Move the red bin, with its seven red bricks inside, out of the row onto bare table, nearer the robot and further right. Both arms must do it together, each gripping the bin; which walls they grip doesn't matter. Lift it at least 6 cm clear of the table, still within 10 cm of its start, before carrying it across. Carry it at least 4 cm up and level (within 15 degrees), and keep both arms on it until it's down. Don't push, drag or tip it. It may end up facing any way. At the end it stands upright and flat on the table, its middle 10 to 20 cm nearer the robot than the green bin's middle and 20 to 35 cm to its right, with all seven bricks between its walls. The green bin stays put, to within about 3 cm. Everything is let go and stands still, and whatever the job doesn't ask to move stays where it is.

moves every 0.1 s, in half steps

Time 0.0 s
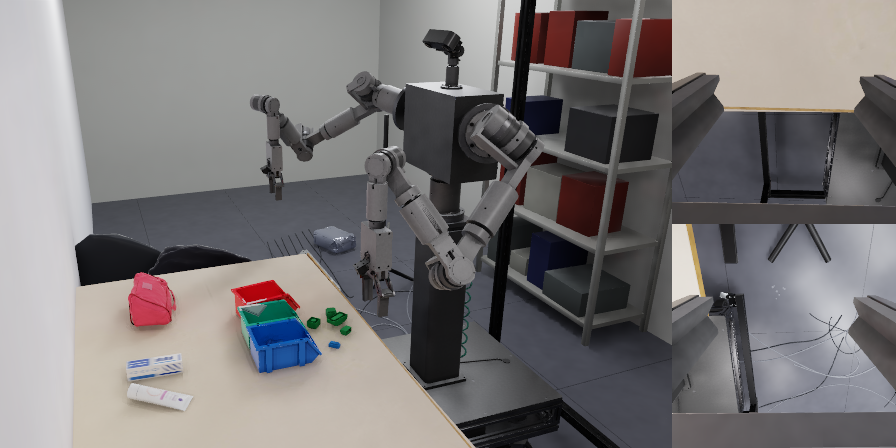C520 R446674806500600502466498594075e471638849 L527671576500600497465503594075e573640566

R496506480498500499500e499504488
R484520423491500500500e495512455
R473538354484500501500e493520414
R470550292481500502500e492520374
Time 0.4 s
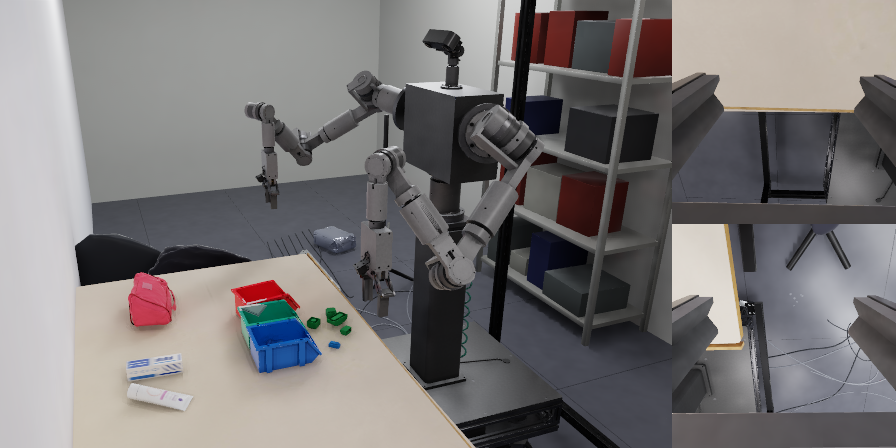C520 R442680786501600495469505595075e471640837 L527671576500600497465503594075e573640565

R473552244481498506500e495514342
R482548216485494513500e502500321
R497538205488490521500e514484311
R508522208489488528500e526470315
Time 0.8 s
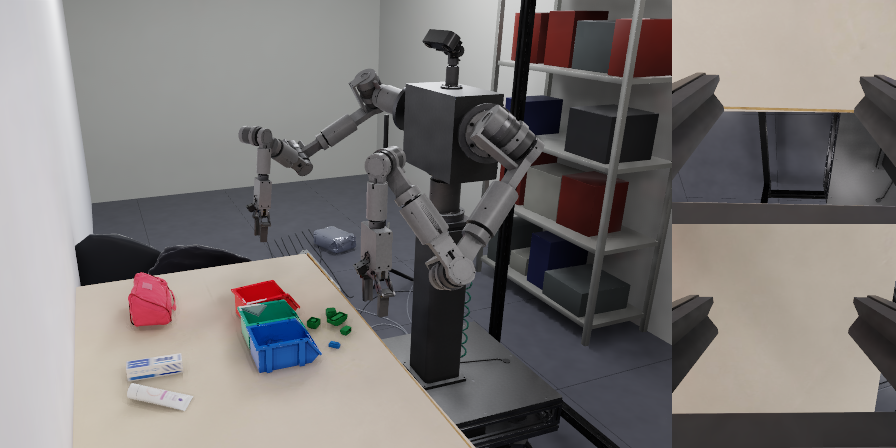C520 R438691730491599486466510593075e473640803 L527671576500600497465503594075e573640565

R516504228492484534500e536456326
R520486261492482539500e543450347
R521474301492482539500e544454377
R516470352493484532500e539460410
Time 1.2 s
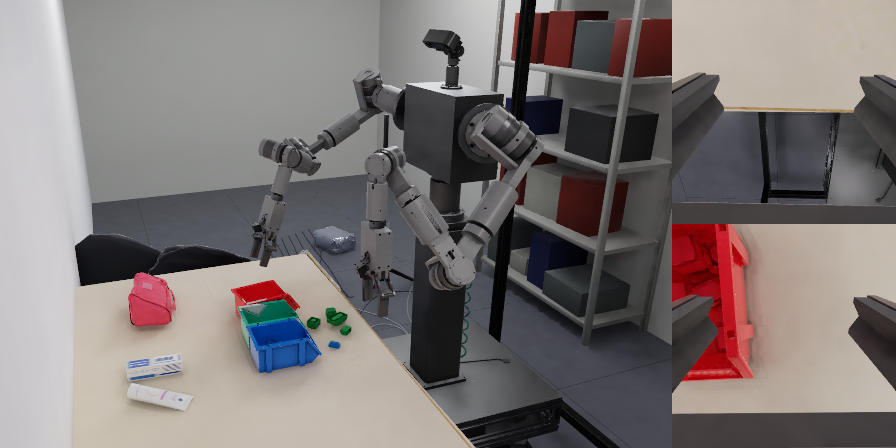C520 R442690685469593480454504589075e480632775 L527671576500600497465503594075e573640565

R511474410497488521500e524474447
R506486461497494510500e509486478
R503492486
R501494494
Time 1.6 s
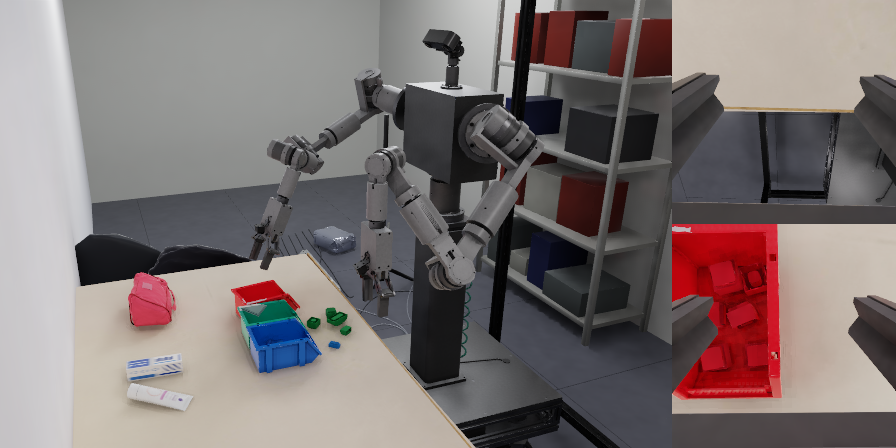C520 R442688678463590478452502588075e482629769 L527671576500600497465503594075e573640565

R501494494
R502494492
R501496494
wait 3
L496502505500502500500e497500501
L480506519504510502500e491498505
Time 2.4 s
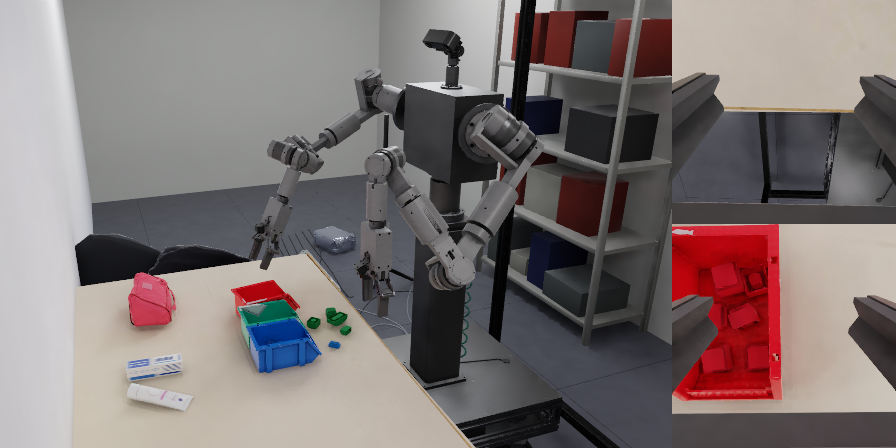C520 R442688678463590477451502587075e482629769 L527672577500600497467502594075e572640566

L458510535508520502500e480496508
L440514555512528503500e472492513
L423516572513536504500e463488517
L412518586515542505500e456484521
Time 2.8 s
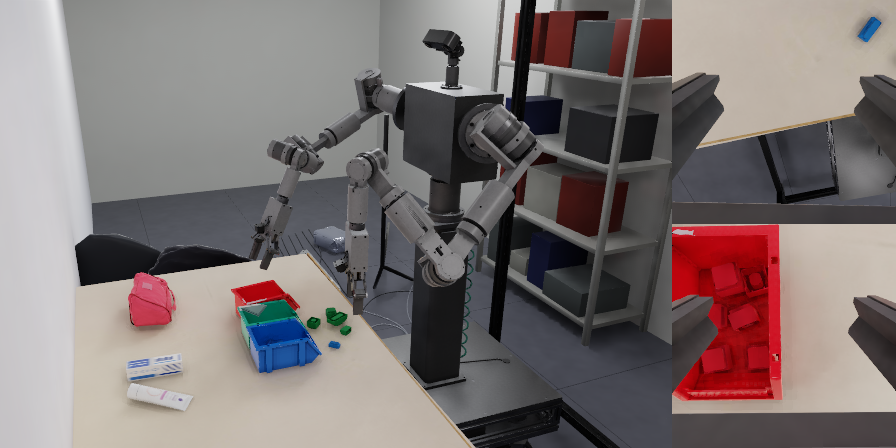C520 R442688678463590477451502587075e482629769 L513675589498600506490493599075e566638569

L402518597516546508500e452482526
L397520606516548512500e448480528
L392520612517548515500e448476530
L390518613514550516500e443472535
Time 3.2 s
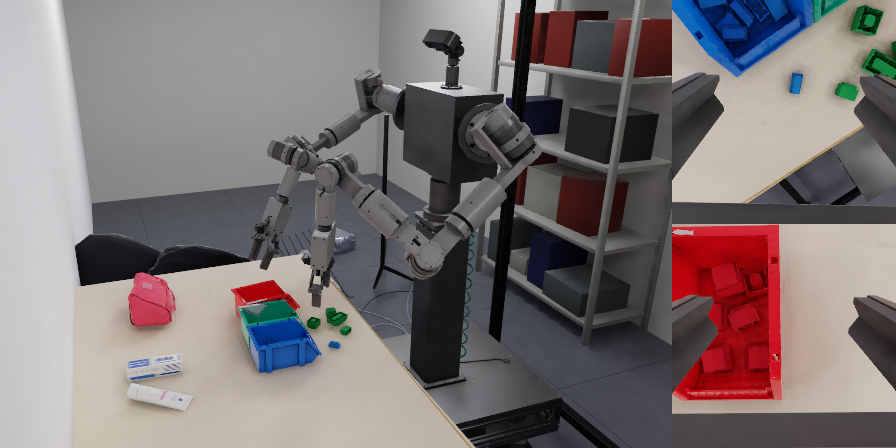C520 R442688678463590477451502587075e482629769 L491680612494598520528483594075e556634575

L388514612513548520500e442468536
L389514609512546521500e444466537
L390512598509544522500e446464538
L391508587506540525500e449462540
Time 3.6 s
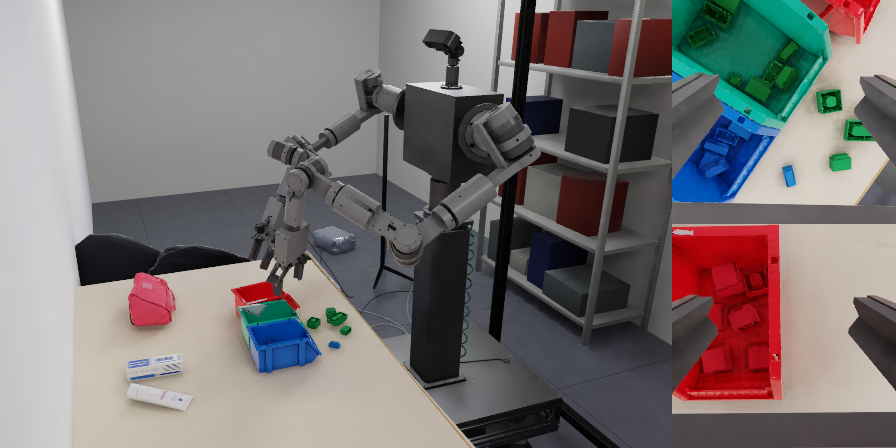C520 R442688678463590477451502587075e482629769 L468683633487595530561484577075e545627582

L394504575503536526500e455462538
L399502562500532527500e458462535
L405498549498528528500e465464532
L413494538497524525500e470466530
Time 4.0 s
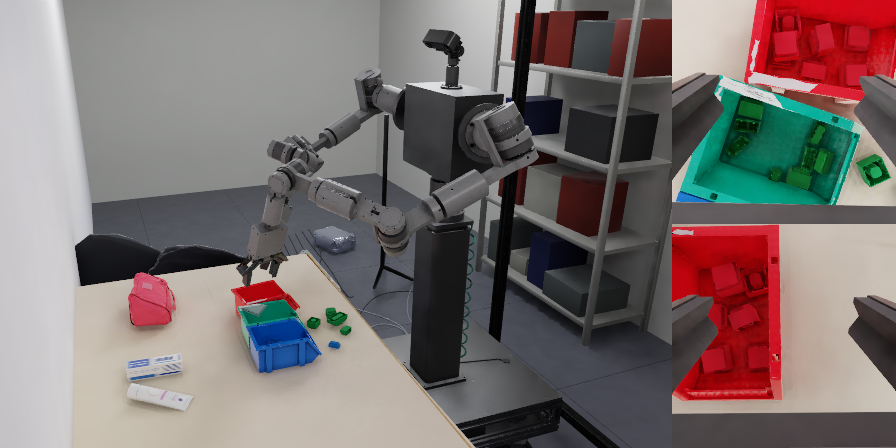C520 R442688678463590477451502587075e482629769 L447684645477591534580498560075e537620589

L422492527496518522500e473470529
L438492519496514518500e480476523
L455494511496510513500e485480517
L472494507498506508500e491488509
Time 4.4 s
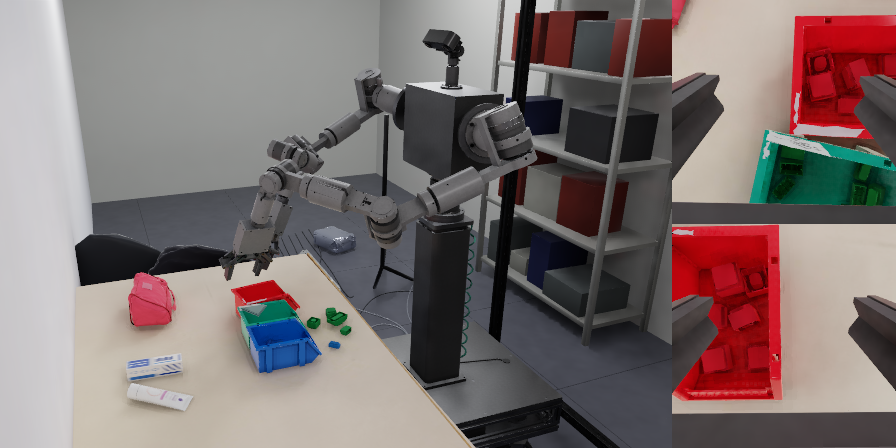C520 R442688678463590477451502587075e482629769 L435683648469589534585510552075e533615594

L490496502e496494505
hold
hold
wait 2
R501510498500500500486 L501512503500500500486
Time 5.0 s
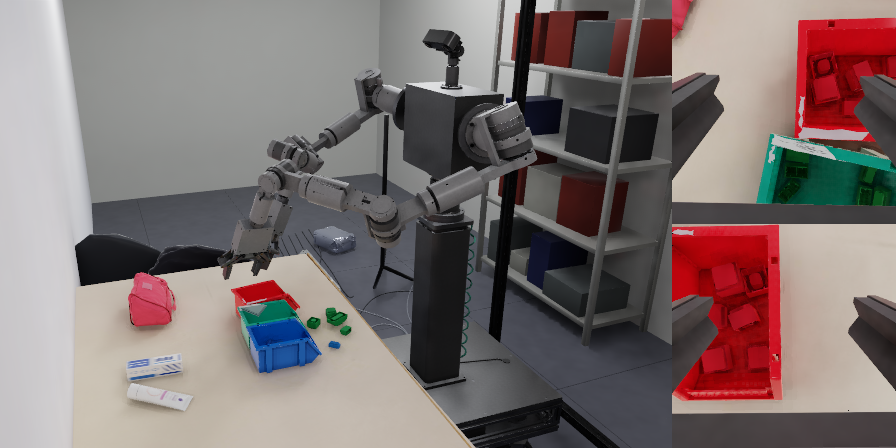C520 R442688677463590477451502587073e483629769 L434683649469589534585510551073e532615594

R502520496501500498486 L500524504500502500486
R502522496500498500490 L501528507500504500489
R502524496e522516495 L501528507
R502524496e526518493 L501528507
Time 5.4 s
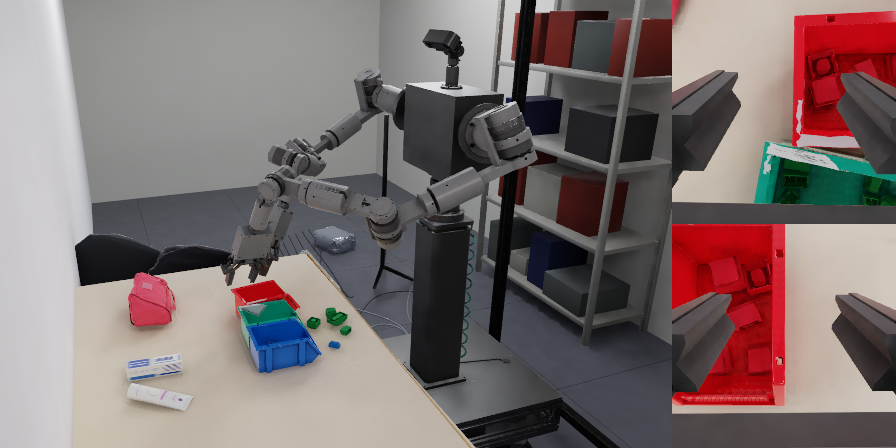C520 R442692676463590477450502587059e485631769 L434688650469588535586511550058e533616596

R504516497 L500520504500502500500
R501514498501500498484 L501518503500502500484
R499518497500500500484 L499520502500502500484
R501518498500500500487 L501522503500502500488
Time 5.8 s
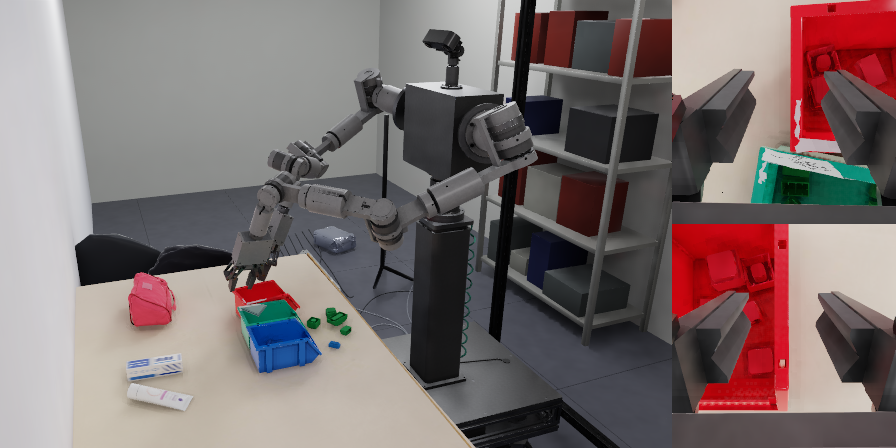C520 R443696676463590477450502587040e487633769 L434692650469588535587511549040e533618597

R503518499e520512496 L501520503
R500516500e520512496 L501518503
R503516499 L499516502
R501512498 L500514500
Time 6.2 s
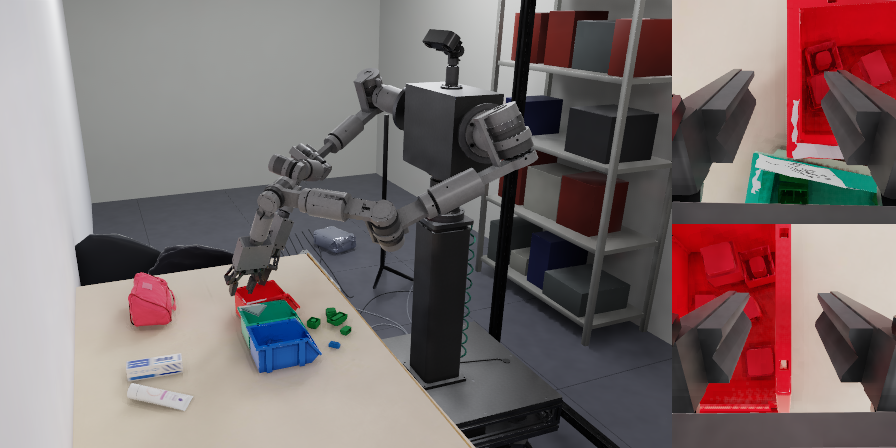C520 R443699676464590477450502587040e490634768 L434696651469588535587511548041e533619598

R501510498 L502512501
R500510500500500500496 L502512501500500500496
R499510502 L500512500
R500510500 L500510500
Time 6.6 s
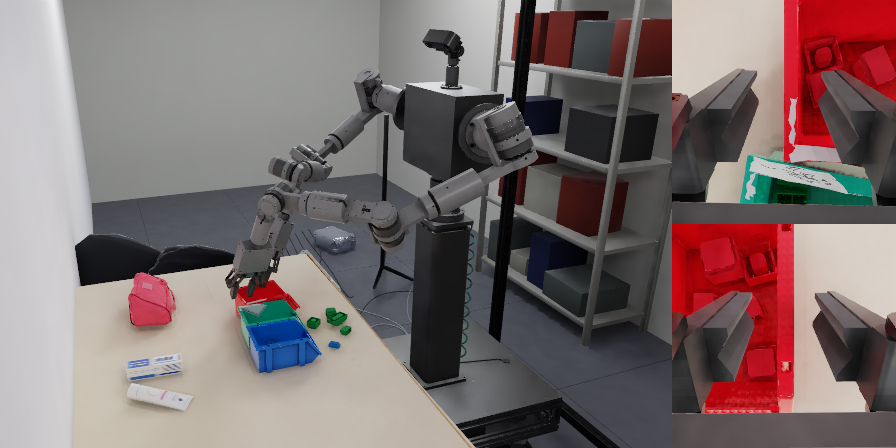C520 R443701675464590477450503587036e490635768 L434698651470588535587511549037e533620599

R500508500e512508497 L500508500
R500506500e514508498 L500508500
R502506501 L500508500
R500506500 L500506500
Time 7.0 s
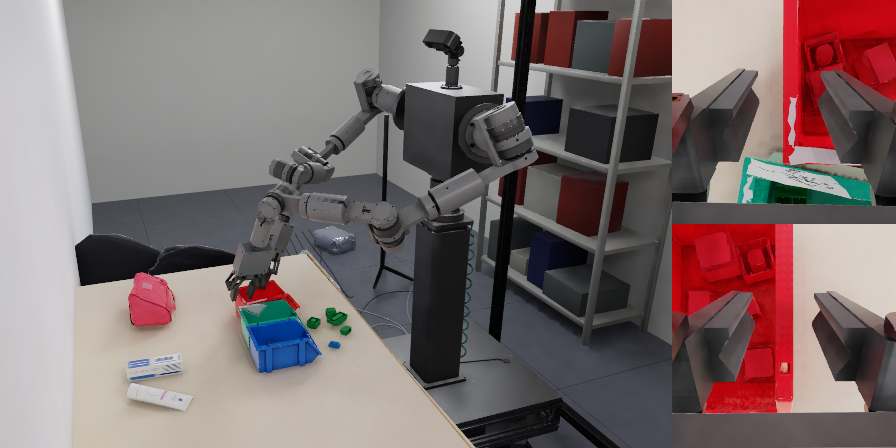C520 R443702675464590477450502587036e492636768 L434700651469588535587511549037e534620599

R499504502 L500504500
R500504500500500500492 L500504500500500500492
R500504500500500500492 L500504500498500499492
R500504500500500500495 L500506500500500500494
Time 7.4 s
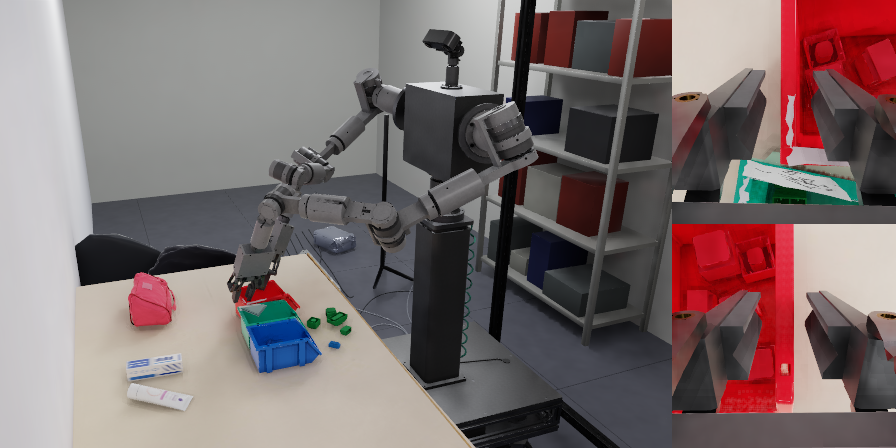C520 R443703675464590477450502587027e492636768 L435701651470589535587510548028e534621600

R500504500 L499506502
R500504500 L500504500
R499504502 L500504500
R499506502 L500506500
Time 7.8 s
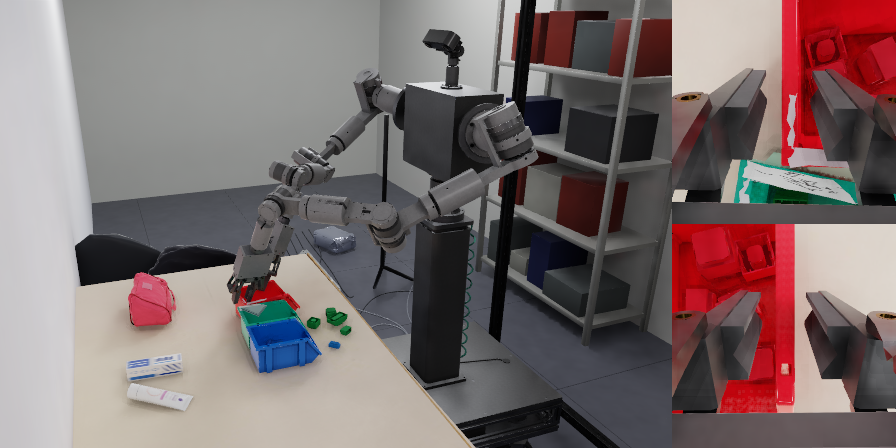C520 R443704675464590477450502587027e493636768 L434702651470589535587511548027e534621600

R500506500e511504496 L500506500
R500504500e511504496 L500504500
R500504500 L500504500
R500504500 L500504500
